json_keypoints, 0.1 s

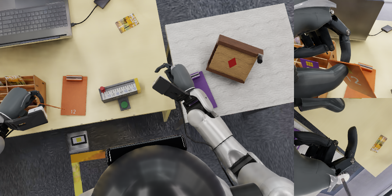R 402 -111 148, 32 76 -57, 95 -26 19, 26, tips 47 112 104, 42 140 122, 16 103 60, 2 115 66, -20 114 63. L 368 273 217, -7 -53 -85, -93 34 -14, 0, tips 58 -132 90, 44 -135 104, 21 -111 51, 1 -118 56, -19 -119 55. Camera 153 -28 1260, 16 -3 -99, -19 -98 0
{"right": {"points": [363.9, -201.8, 216.6, 380.4, -105.0, 143.7, 424.4, -117.0, 152.6], "thumb": [47.3, 112.5, 104.4], "index": [42.0, 140.2, 121.5], "middle": [15.8, 103.5, 60.2], "ring": [1.6, 115.2, 65.9], "little": [-19.9, 114.0, 63.2]}, "left": {"points": [376.1, 336.0, 318.5, 358.8, 275.9, 215.5, 377.5, 269.2, 218.3], "thumb": [58.3, -132.2, 90.1], "index": [44.2, -135.2, 104.3], "middle": [20.8, -110.6, 50.6], "ring": [1.3, -118.4, 56.4], "little": [-19.4, -119.2, 54.5]}}

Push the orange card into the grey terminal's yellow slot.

{"right": {"points": [370.1, -169.6, 225.1, 382.2, -64.2, 164.9, 424.5, -74.6, 171.2], "thumb": [47.3, 112.3, 104.6], "index": [42.0, 140.7, 121.7], "ring": [1.6, 115.3, 65.8]}, "left": {"points": [385.0, 284.5, 304.0, 368.7, 203.0, 216.8, 387.4, 197.2, 221.0], "thumb": [58.3, -132.0, 90.3]}}
